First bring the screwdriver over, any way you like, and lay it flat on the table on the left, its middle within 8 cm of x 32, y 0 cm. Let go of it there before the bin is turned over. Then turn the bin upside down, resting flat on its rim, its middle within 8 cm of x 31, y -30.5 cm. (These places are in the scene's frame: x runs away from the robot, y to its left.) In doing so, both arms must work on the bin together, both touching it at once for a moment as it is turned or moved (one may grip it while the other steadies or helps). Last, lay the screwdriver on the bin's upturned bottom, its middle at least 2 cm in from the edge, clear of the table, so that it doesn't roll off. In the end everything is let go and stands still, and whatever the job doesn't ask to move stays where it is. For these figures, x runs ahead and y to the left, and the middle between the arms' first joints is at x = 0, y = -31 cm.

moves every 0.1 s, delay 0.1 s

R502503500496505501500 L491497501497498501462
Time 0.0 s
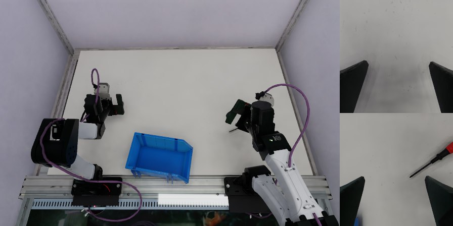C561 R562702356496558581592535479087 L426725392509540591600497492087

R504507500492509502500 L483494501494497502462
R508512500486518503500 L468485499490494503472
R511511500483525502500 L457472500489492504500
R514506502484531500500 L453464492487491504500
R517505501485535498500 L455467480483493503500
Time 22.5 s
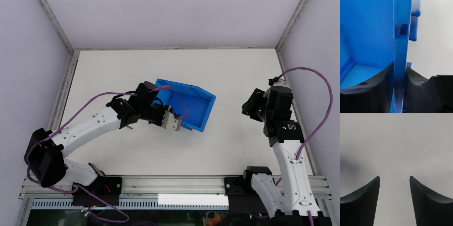C561 R568686359497558582592534480043 L493699356574565518472554421008

R444468515514504537500 L497434557556519474494
R442463514513505541500 L492437553559517477494
R444460509511505544500 L490455542556515481494
R446457506510504545500 L490469533554514484494
R449456500507502546500 L497489519544513487494
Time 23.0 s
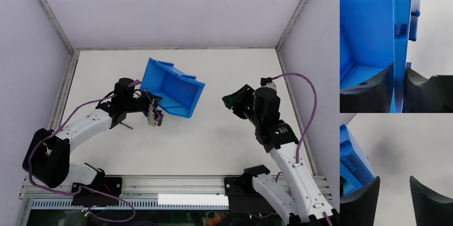C561 R546677362476542588571569486043 L485697376586540532477586455008

R451454497505501546500 L503504510535511489494
R454453492503499546500 L508499506529509490494
R456453489501497546500 L511487507526508490494
R460455484498496546500 L511467510525506490494
R464455482496495546500 L511456511524506490494
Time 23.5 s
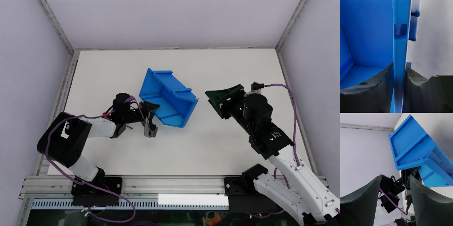C561 R527664358457523587529595490043 L482715377589532532477593470008

R468462479494493546500 L509455509521505491494
R472470477493492545500 L508461507517505492494
R481505482494493537500 L507466505514504493494
R488533487496495529500 L506469505513504494494
R490544503498498519500 L505471505512504495494
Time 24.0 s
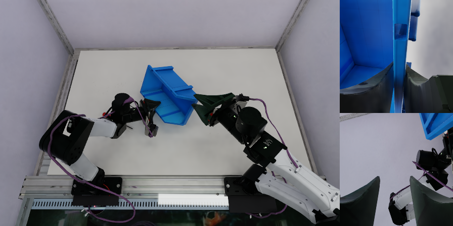C561 R515660349442506581485597481043 L483711378591525533481596479008

R487535514501500513500 L504475505510503496494
R483504520505500511500 L503479505508501496494
R483487521507500510500 L503483505506500497494
R491477513508500510500 L502486504505500498494
R496472505509500509500 L501491503
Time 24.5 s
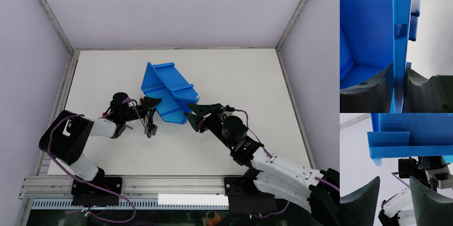C561 R510679354441509580479594474043 L484706379593519532484598488008

R499472501508500508500 L500495502
R500478501506500506500
R500482501505500505500
R501484502504500504500 L499503500
R500486501504500504500 L499503500
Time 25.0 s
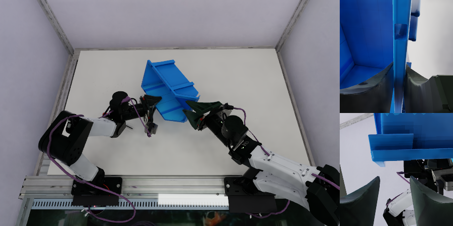C561 R509675355441502580474594478043 L485703379593517532485598491008

R500490501503500502500 L499503500
R499492501 L499503500
R499496501 L499503500
L499503500
R500502500 L499502500
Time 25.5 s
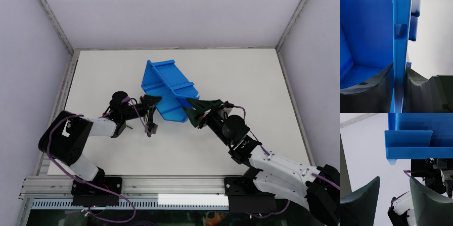C561 R509671355441498581471594482043 L485703379593517532485598491008

R500503500 L500502500
R500503499 L500503500
R500503499 L500502500
R500503500 L500502500
R500502500 L500502500
R500503500
R500503500
R500502500
R500503500
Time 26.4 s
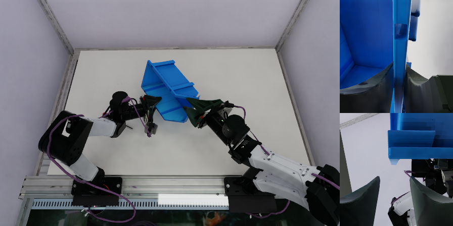C561 R509671355441498581471594482043 L485704379593518532485598490008

R500502500
R494500508499500501500
R489498517498500503500
R485496521499500503500
R485491521501500505500
R491487511502500506500
R496481504504499507500
